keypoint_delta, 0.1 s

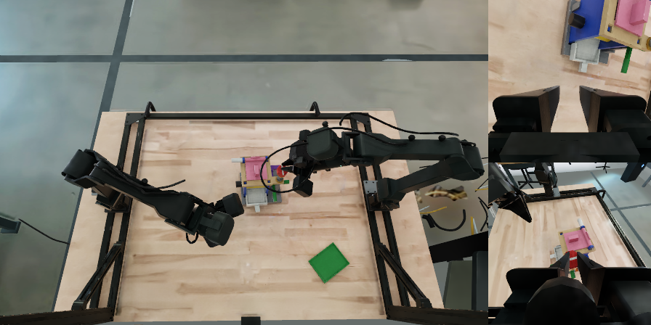R 128 787 349, -70 70 14, 19 -1 98, 11. L -54 864 236, 42 84 35, 84 -50 21, 22. Camera 1027, 1 91 42, 100 -1 0

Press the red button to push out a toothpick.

R500500500501500505499500496 L500500500504498501496503499
